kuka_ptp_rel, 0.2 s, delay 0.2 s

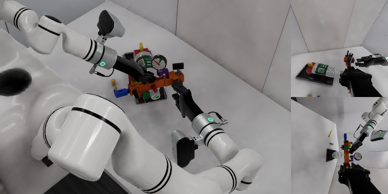R joints 26 107 -93 -35 -57 -73 332, 408 -61 167, 37 91 -19, 7 17 98, 33. L joints -36 -91 144 118 175 59 -255, 388 20 184, 64 -44 -62, -43 -89 19, 8. Camera -194 -531 1012, 47 46 -75, 70 -71 0

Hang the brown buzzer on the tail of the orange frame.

R: PTP_REL {A1 -1.57, A2 0.73, A3 1.32, A4 -1.92, A5 0.56, A6 -0.29, A7 -5.80}
R: GRIP(32.4)
L: PTP_REL {A1 1.58, A2 -2.21, A3 1.44, A4 -2.21, A5 1.90, A6 -2.44, A7 3.34}
L: GRIP(0.0)
